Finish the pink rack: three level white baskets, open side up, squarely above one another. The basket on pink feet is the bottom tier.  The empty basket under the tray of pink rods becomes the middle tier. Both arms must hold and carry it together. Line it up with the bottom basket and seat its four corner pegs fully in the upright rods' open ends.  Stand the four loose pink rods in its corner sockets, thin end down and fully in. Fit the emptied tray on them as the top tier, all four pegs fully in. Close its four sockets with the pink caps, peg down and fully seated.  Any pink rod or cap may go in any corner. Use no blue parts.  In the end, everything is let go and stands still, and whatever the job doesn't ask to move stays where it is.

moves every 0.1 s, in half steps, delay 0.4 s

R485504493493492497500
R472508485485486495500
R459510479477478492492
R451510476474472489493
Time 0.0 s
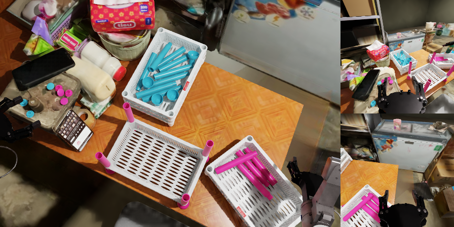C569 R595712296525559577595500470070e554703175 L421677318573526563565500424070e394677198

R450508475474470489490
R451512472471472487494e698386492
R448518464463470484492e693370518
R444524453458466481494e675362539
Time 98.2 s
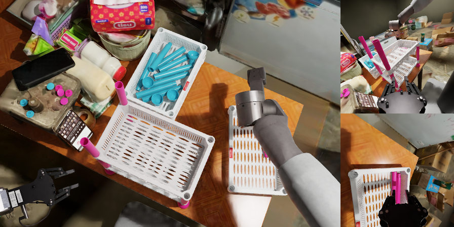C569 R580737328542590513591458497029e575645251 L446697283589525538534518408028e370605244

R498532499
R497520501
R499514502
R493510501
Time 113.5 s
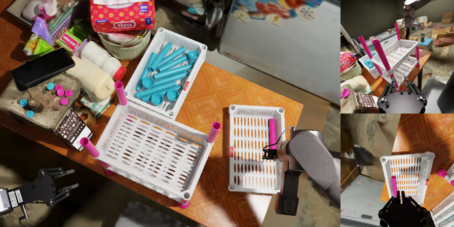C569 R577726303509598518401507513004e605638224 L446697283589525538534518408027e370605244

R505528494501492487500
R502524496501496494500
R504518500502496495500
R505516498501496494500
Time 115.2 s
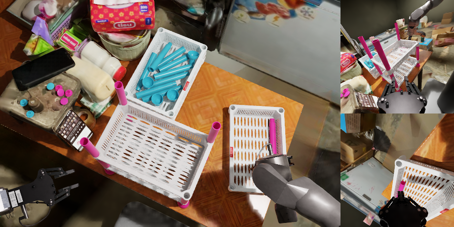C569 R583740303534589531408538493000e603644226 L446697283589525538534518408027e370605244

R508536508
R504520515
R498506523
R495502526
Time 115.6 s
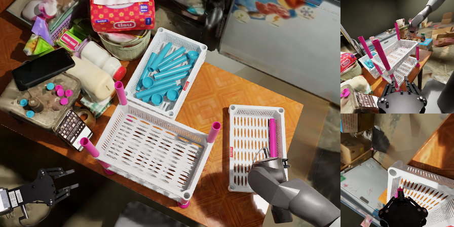C569 R583749303534589531408538493000e601648228 L446697283589525538534518408027e370605244

R488500523
R486498518
R482498512
R483498510
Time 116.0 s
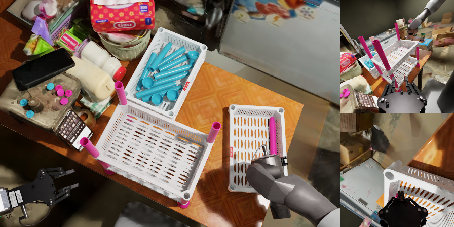C569 R584753306534589530408538493000e598650231 L446697283589525538534518408027e370605244

R485496504
R488492501
R494472499
R496454500
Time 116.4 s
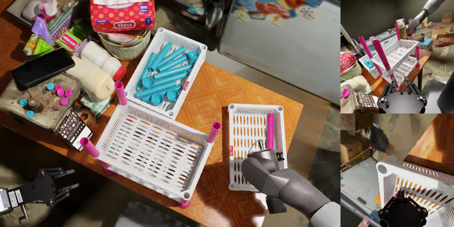C569 R581753310534589530408538492000e596651233 L446697283589525538534518408027e370605244

R507458527502506505529
R512474547502512510529
R515484550503514508523
R506490531502508505506
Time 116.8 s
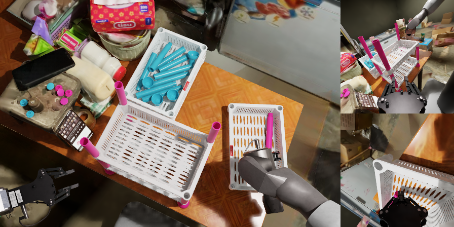C569 R579750309534589530408538492000e595650234 L446697283589525538534518408027e370605244

R505492524500506504500
R505492524500506504500
R505490528500506504500
R502492521500506504500
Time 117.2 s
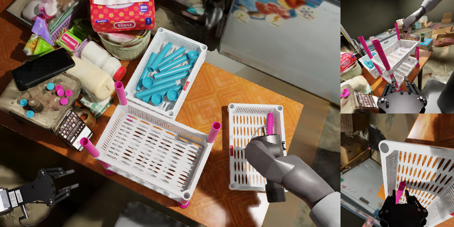C569 R581746316532590529406533499028e594648236 L446697283589525538534518408027e370605244

R503492519501506503500
R503492517501504503500
R501494518500504504500
R501494518
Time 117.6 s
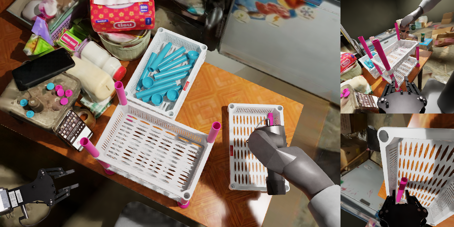C569 R582745320530592527405531502029e592648238 L446697283589525538534518408027e370605244

R501494513501504503500
R499494506
R501496503
R499496502
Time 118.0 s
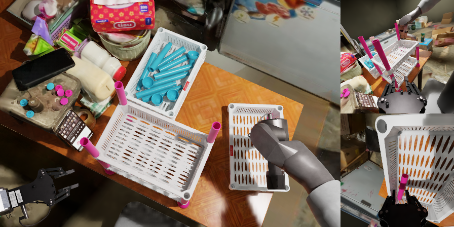C569 R583745323529592526404529505029e590648240 L446697283589525538534518408027e370605244

R499496502
R499496502
R499496502
R499496502
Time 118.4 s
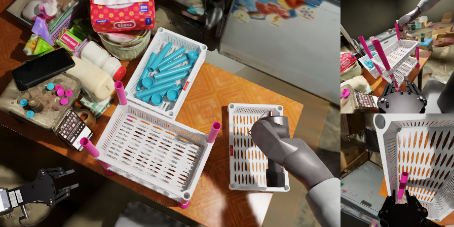C569 R583744324529592526404528506029e590648241 L446697283589525538534518408027e370605244

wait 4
R496516509500510509500
R492534518501518518500
R492538512501514513500
R497534501498504504500
R496524498
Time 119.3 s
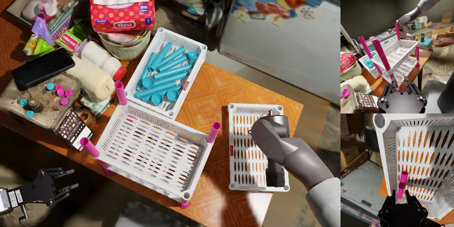C569 R582744325528593526404527508029e589648241 L446697283589525538534518408027e370605244

R498518499
R496512498500500504500
R494508499502500510500
R499504497500500509500
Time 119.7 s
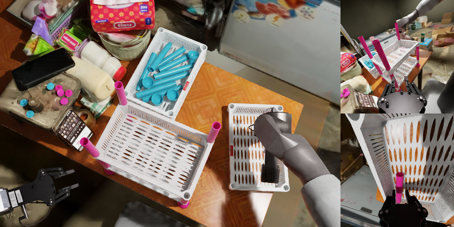C569 R582750327523594524403520515029e586652242 L446697283589525538534518408027e370605244

R503504497500502504500
R507502499501500503487
R512502499502500501487
R512502497500500500475
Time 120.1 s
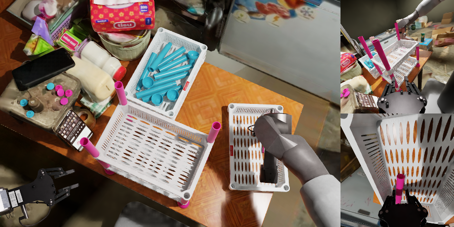C569 R580751327519595525402516514029e586652242 L446697283589525538534518408027e370605244

R505502498498500499481
R503502497498500499482
R503502499500500500482
R500502500500500500482
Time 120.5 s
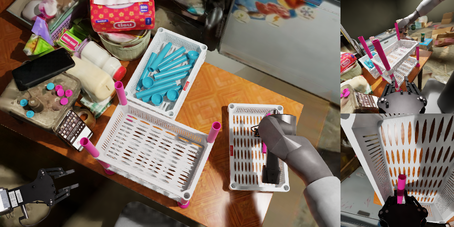C569 R581752327517595526402513515020e587652242 L446697283589525538534518408027e370605244

R501472498
R501442498
R503422503
R503420503
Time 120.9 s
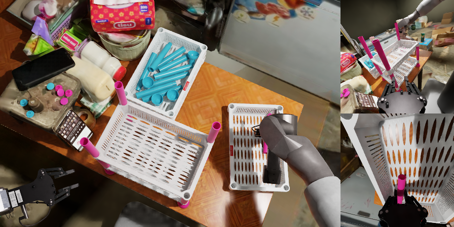C569 R581752327517595525402513515019e587652241 L446697283589525538534518408027e370605244

R503452503
R503482503
hold
R502502496
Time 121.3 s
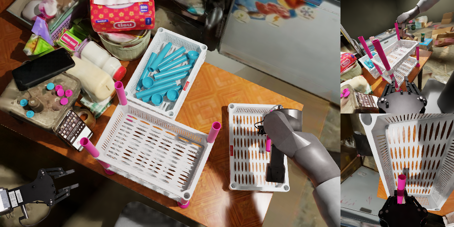C569 R581741326517595524402514515019e590647240 L446697283589525538534518408027e370605244

R502502496
R503502499
R503502499
hold
hold
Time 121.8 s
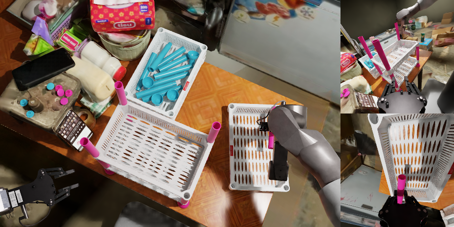C569 R581737327517595525402513515019e592645240 L446697283589525538534518408027e370605244

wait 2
R484486482495506506490
R466472467492514514490
R449450458489520519490
R441440450488524523490
R436434447487524525490
R439436446487524525490
R439436444487524525490
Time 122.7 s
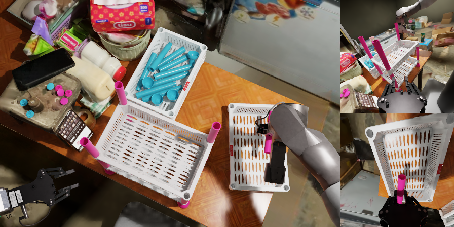C569 R576733322512597519403508521019e593643238 L446697283589525538534518408027e370605244

R439436444487526525490e521444478
R439436444487526525490e519440478
R446436443486524522490
R446438443486524522490
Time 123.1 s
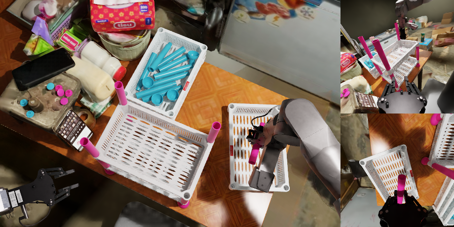C569 R563722310496600507408494538019e597637235 L446697283589525538534518408027e370605244

R442438443487524525490
R439438444486524527490e517458466
R442442448485524524490e515454467
R454448455484524521490
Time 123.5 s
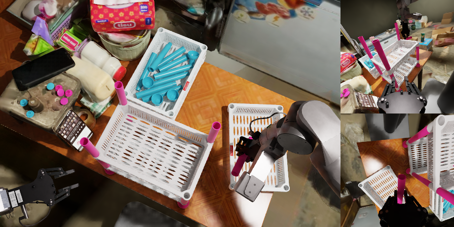C569 R550709298478598499419483556019e601629230 L446697283589525538534518408027e370605244

R454452460483524523490
R457458468482524525490
R458460472481522527490e506484481
R460464478480522526490e506484483
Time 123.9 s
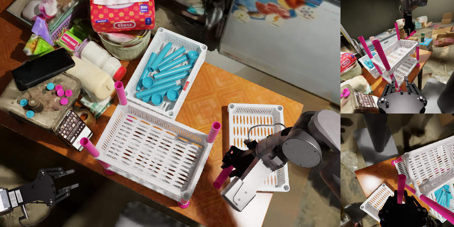C569 R537697287460591493435476572019e604623224 L446697283589525538534518408027e370605244

R468468479479522522490
R467470481479522523490
R466470483478522525490
R466472483478522525490
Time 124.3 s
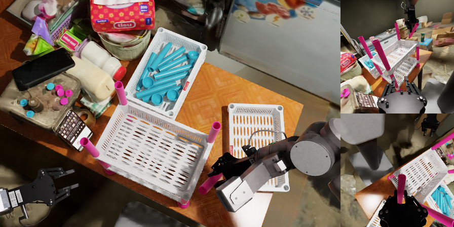C569 R527688280442580490452476585019e607622219 L446697283589525538534518408027e370605244

R468472484478522525490
R468472484478520525490
R467472485478520525490
R474492489485516519490
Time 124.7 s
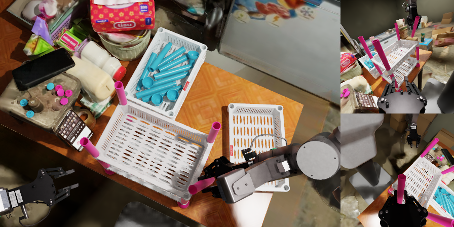C569 R520682277427567489470484594019e608623216 L446697283589525538534518408027e370605244

R486510492491508511490
R492514492492504508490
R492514494493506506490
R492514494493506506490
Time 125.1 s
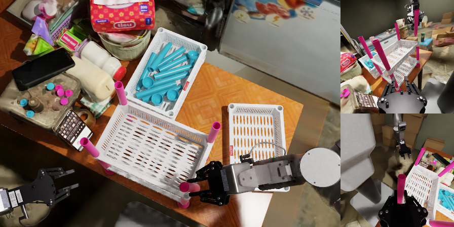C569 R513676274415552491486494599019e610626212 L446697283589525538534518408027e370605244

R492514492493504506490
R495510496496504505490
R497506497
hold
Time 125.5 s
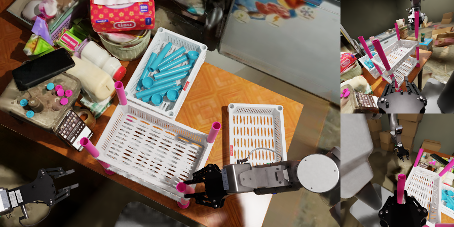C569 R511678273412547493491498600019e611628211 L446697283589525538534518408027e370605244

hold
hold
hold
hold
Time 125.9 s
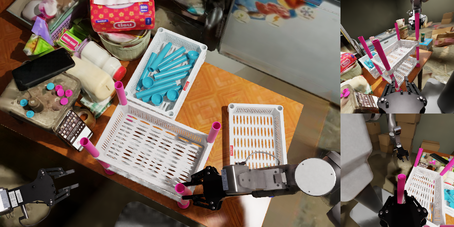C569 R510680273411545494493500600019e611630211 L446697283589525538534518408027e370605244

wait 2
R500510500
R498516499501500498490
R501518498
R501512498
R498512499
R497510501
R497508501
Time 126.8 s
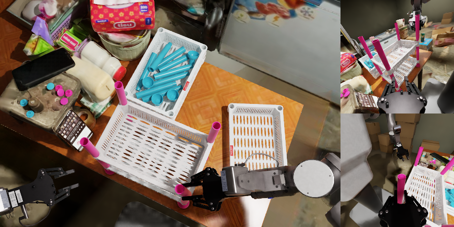C569 R510682273411545494493500600019e611630211 L446697283589525538534518408027e370605244

R496506500
R494506499
R494506499
R496506498
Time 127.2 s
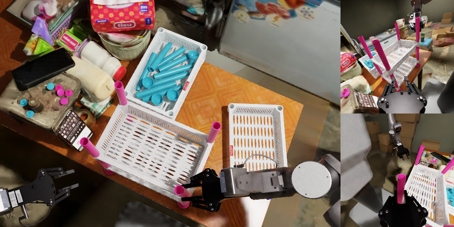C569 R510683272411545494493500600019e611631211 L446697283589525538534518408027e370605244

R501506498
R503506499
R502506501
R502504501
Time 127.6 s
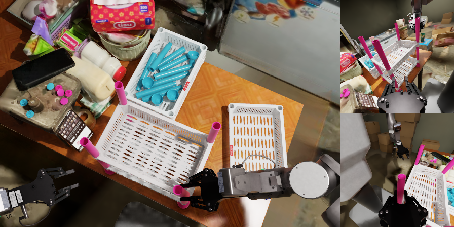C569 R509684273411545494494500600019e611631211 L446697283589525538534518408027e370605244

hold
hold
hold
R504504500499498506490
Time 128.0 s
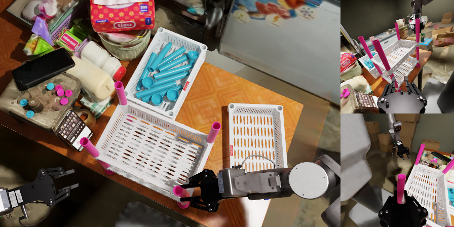C569 R510685272411545494493500600019e611632211 L446697283589525538534518408027e370605244

R509506500500498515490
R508508501498502510490
R510510502497502512490
R510506502499500517490
R512508503497502516490
R510506502498502514490
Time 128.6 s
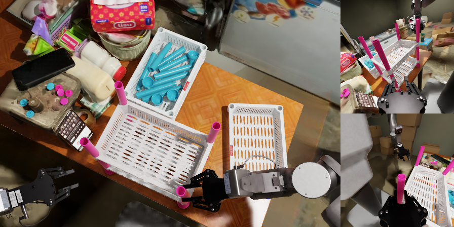C569 R510686272409540493492499600019e611634211 L446697283589525538534518408027e370605244

R506502501499500508514
R504502502498500504512
R502502501500500500510
hold
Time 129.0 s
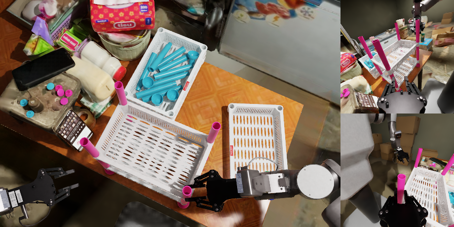C569 R512687272405530493492499600019e611637211 L446697283589525538534518408027e370605244

hold
hold
hold
hold
